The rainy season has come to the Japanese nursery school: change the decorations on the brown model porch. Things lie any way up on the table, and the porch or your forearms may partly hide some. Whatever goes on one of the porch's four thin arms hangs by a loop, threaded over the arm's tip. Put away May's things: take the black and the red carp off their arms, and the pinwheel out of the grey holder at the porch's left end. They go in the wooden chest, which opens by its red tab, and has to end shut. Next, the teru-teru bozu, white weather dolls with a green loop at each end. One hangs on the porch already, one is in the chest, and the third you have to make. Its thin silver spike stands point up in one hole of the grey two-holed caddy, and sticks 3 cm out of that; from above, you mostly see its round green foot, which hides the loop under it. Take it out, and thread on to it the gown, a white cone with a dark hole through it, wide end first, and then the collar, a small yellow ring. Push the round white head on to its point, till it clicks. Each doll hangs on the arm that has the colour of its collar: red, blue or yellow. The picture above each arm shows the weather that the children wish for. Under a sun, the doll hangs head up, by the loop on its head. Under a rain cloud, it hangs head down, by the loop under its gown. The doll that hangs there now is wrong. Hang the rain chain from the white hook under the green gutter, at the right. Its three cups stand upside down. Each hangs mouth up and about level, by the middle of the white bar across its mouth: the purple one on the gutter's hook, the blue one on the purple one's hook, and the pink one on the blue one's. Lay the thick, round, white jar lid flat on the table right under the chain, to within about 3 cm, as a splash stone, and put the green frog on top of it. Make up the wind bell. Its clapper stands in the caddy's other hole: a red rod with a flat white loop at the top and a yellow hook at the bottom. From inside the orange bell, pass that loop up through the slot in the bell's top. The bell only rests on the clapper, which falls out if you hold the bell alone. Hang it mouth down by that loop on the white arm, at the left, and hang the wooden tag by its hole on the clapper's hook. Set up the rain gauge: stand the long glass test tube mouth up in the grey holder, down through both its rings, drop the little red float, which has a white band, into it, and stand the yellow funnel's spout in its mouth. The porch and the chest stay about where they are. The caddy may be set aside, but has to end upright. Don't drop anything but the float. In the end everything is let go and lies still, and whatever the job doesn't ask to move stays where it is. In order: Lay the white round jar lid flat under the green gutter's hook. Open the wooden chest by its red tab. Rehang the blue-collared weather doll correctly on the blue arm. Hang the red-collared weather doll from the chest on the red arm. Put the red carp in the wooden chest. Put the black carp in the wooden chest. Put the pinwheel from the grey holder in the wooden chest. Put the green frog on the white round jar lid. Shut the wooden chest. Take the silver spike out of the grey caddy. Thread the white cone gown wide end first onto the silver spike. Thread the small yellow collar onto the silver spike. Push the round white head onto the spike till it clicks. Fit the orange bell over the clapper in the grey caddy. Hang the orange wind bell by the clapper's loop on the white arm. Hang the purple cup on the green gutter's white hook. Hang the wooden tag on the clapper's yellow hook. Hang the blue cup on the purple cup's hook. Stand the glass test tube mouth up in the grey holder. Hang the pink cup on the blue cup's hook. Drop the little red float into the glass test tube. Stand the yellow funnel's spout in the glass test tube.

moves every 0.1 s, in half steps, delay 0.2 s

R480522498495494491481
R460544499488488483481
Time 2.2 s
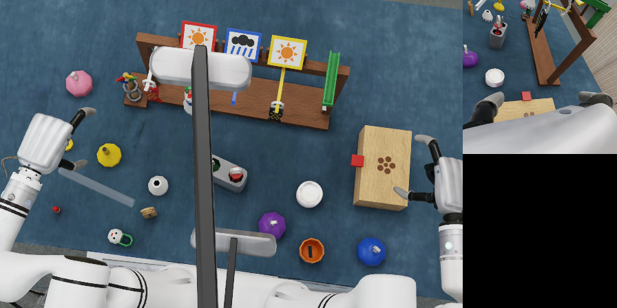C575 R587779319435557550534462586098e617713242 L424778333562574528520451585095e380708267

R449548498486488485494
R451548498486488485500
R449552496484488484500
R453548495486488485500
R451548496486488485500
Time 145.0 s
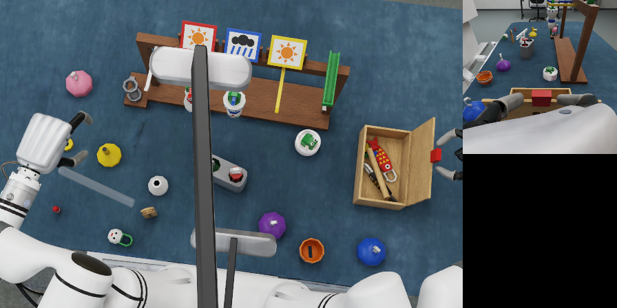C575 R607791327409540512514500599041e612721270 L424778333562573528520451585054e385710285

R494500505
R500498504
R504498504
R504498504500500500462
R502498504500500500462
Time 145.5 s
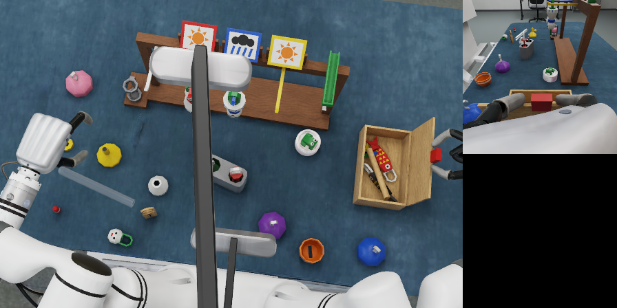C575 R605792328409540512514500599041e611721271 L424778333562573528520451585054e385710285

R502500500500500500479
R500500500500500500479
R500500500500500500479
hold
hold
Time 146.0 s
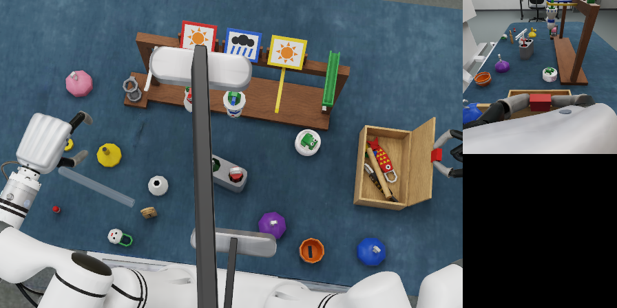C575 R605792328409540513514500599026e611718272 L424778333562573528520451585054e385710285

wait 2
R482498504498500484490
R464496506496500468490
R460498507492502465490
R462500506492504465490
R462504506492504465490
R464506506492506467490
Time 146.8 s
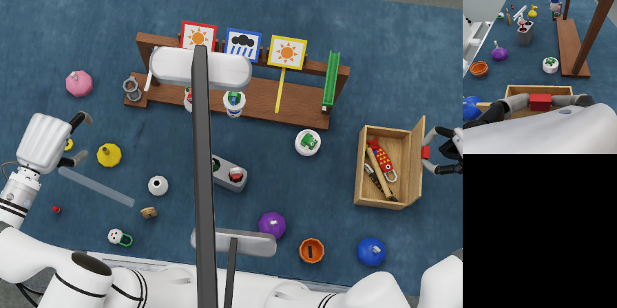C575 R597792329423563510512499599026e607704278 L424778333562573528520451585054e385710285

R464510504492506467490
R466512504492504465490
R466516504494504464490
R466518504494504466490
R464520504494506466490
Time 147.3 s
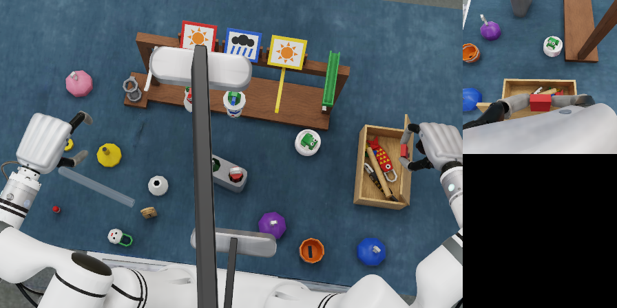C575 R587795331449586507512499599026e597693286 L424778333562573528520451585054e385710285

R464524504494504466490
R466526504494504466490
R466528504494502464490
R468532502494502464490
R470534501494502464490
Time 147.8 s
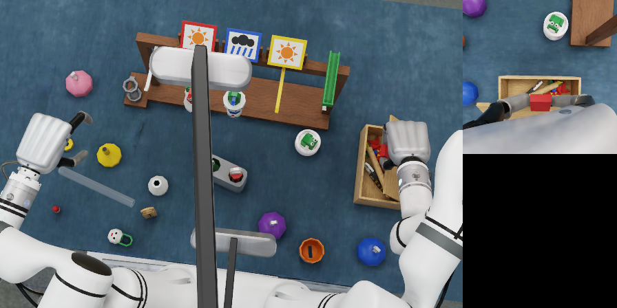C575 R579801332481598503514500599026e583699299 L424778333562573528520451585054e385710285

R472536501494502464490
R474538501494502464490e418562526
R476540501494500464490e421564515
R480540500496500464490
R488524499498500480490
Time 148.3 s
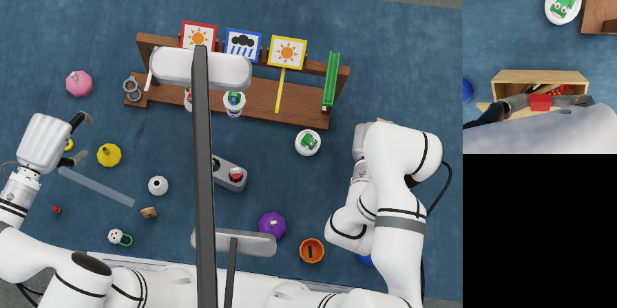C575 R572810333515599497514500599026e563712308 L424778333562573528520451585054e385710285

R490522499498502482490
R492524501497502478490
R492524499498500480490
R494516499499500488490
R496514500499500490490
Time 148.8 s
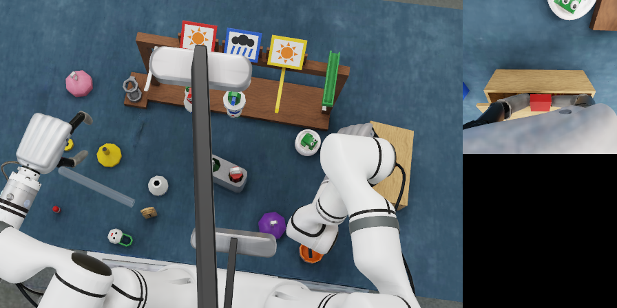C575 R570816334535594495515500599026e550723308 L424778333562573528520451585054e385710285

R496514500499500488490
R496514500498500486490
R496514500499500488490
R496514500499500488490
R498510500499500492490
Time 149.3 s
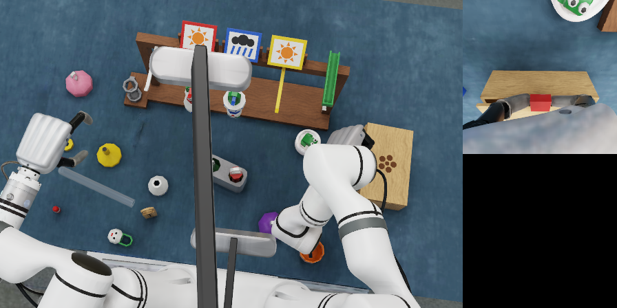C575 R569820334545589493514500599026e544728306 L424778333562573528520451585054e385710285

R498504500
hold
hold
hold
R498500500500500500523
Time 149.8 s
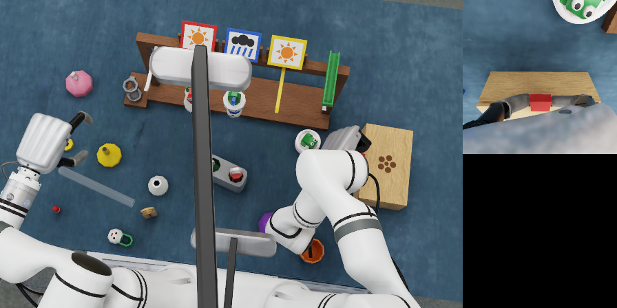C575 R569821334548587493515500599026e542731305 L424778333562573528520451585054e385710285

R498500500500500500523
R500500500500500500514
R502500500500500498506
hold
hold
hold
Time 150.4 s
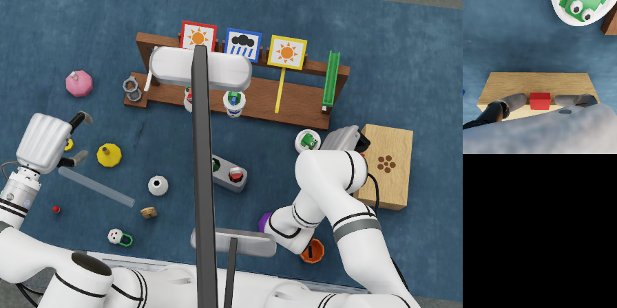C575 R569821334548587493514500599038e542730305 L424778333562573528520451585054e386711285

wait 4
R490482501 L526516499492500497472
R480462502 L552532498485502492472
R474454505 L564538499483504488489
R493460505495500511517 L563538501483502488500
R508468503490500521517 L563536501483502488500
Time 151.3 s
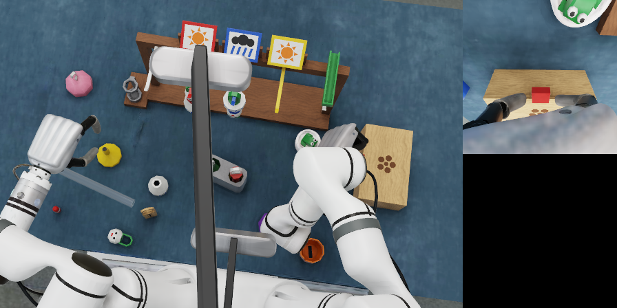C575 R566815334549587493514500599038e543725306 L432783333565573521519458589030e387713287

R519470504490500521510 L562536499483504488500
R523476503488498521505 L562536499483504488500
R527482505488498521500 L564538499481502488500
R529482505490500521500 L564536497483502488500
R526482501493500523500 L564536497483502488500
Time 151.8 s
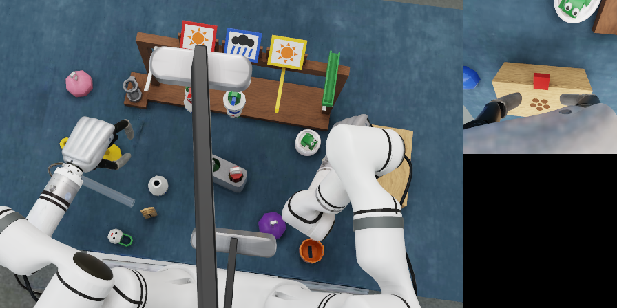C575 R570809335532593485512512599051e556708308 L447793332573568508517471594030e391719294

R528480499495500525500 L564536497481502488500
R528480497497500525500 L564534499481502488500
R524478495501500524500 L564536499483504488500
R521478492505500524500 L566536496483504488500
R519480492507500523500 L562536497483502490500
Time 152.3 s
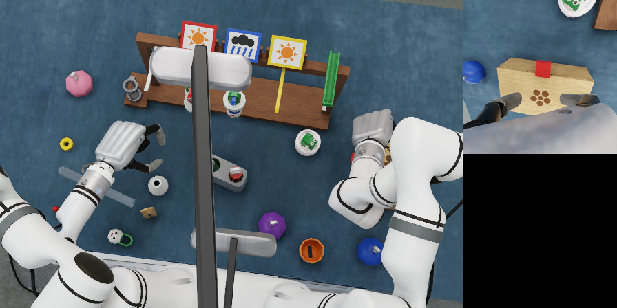C575 R576804334511598481508518598052e575694302 L463802332579561496516485597030e397726299

R517480490508502521500 L564534497483502490500
R515478488510502521500 L564536497481502488500
R515480488512502521500e563494449 L564536497481504488500
R517476486517504522500 L538520500491502495500
R514472484519504528500 L514506500
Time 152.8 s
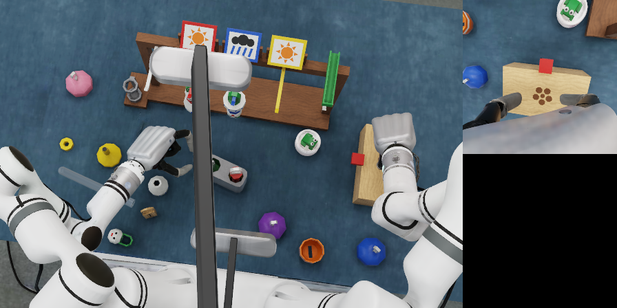C575 R580799332491599490506511599052e592690290 L478811331585551485518499598030e404732304

R514470484521504528500
R514470482523506526500
R512470483525506525500
R512470484525506523500
R512472483525506523500
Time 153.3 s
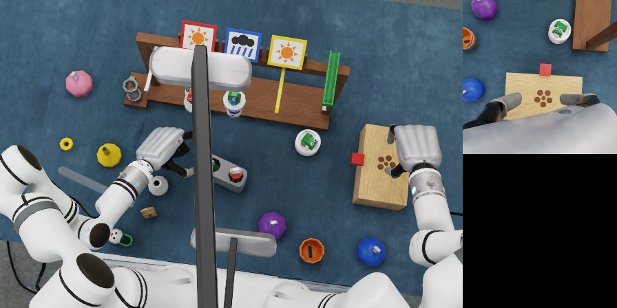C575 R582792328465593510511493599052e606693274 L480812331585551485518500598030e406734305

R510476481525506525500
R510476479525506523500
R508476481525508523500
R506478483523506524500
R504482485520504520500
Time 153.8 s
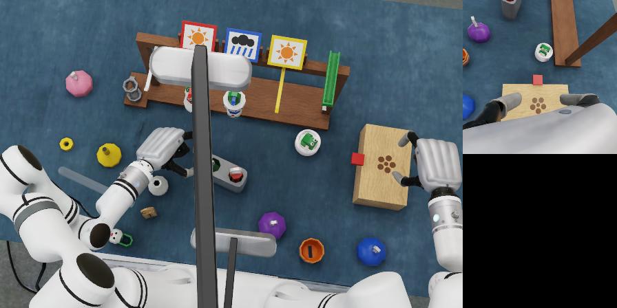C575 R585785323447578533522475594052e614702262 L480812331585551485518500598030e406734305

R505484487516504514500
R501490494509504509500
R502490496507502507500
R501488494509502509500
R503490494511504509500
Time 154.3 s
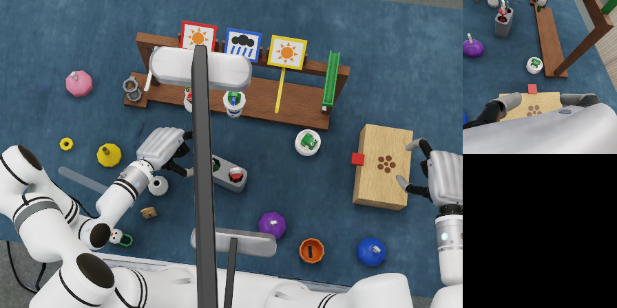C575 R586781321439566544529467590052e616709256 L480812331585551485518500598030e406734305

R501488494511504511500
R501488494511502511500
R502492496507500505500
hold
hold
